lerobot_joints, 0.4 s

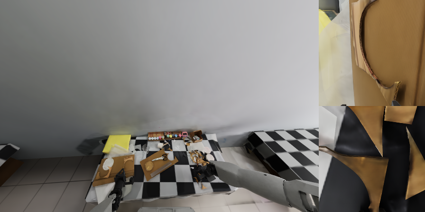R joints -34 -55 90 83 17 -17 42, 357 -333 12, -3 -1 -100, 94 34 -3, 11. L joints -20 43 -33 -84 -35 23 -26, 380 365 63, 91 9 -41, -41 -5 -91, 31. Torso joints -378. Base. Camera 156 60 973, 77 0 -64, 0 -100 0
{"right_j1.pos": -33.7, "right_j2.pos": -54.8, "right_j3.pos": 90.2, "right_j4.pos": 83.3, "right_j5.pos": 17.4, "right_j6.pos": -16.7, "right_j7.pos": 41.7, "right_grip.pos": 12, "left_j1.pos": -20.2, "left_j2.pos": 43.3, "left_j3.pos": -33.4, "left_j4.pos": -84.3, "left_j5.pos": -34.9, "left_j6.pos": 23.3, "left_j7.pos": -26.4, "left_grip.pos": 34, "t1.pos": -377.8, "forward.pos": 0.0, "left.pos": 0.0, "turn_left.pos": 0.0}

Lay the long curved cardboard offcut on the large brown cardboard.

{"right_j1.pos": -33.4, "right_j2.pos": -54.5, "right_j3.pos": 90.0, "right_j4.pos": 82.8, "right_j5.pos": 17.6, "right_j6.pos": -16.8, "right_j7.pos": 39.8, "right_grip.pos": 1, "left_j1.pos": -26.6, "left_j2.pos": 46.7, "left_j3.pos": -32.1, "left_j4.pos": -91.3, "left_j5.pos": -33.8, "left_j6.pos": 26.9, "left_j7.pos": -27.6, "left_grip.pos": 35, "t1.pos": -377.8, "forward.pos": 0.0, "left.pos": 0.0, "turn_left.pos": 0.0}
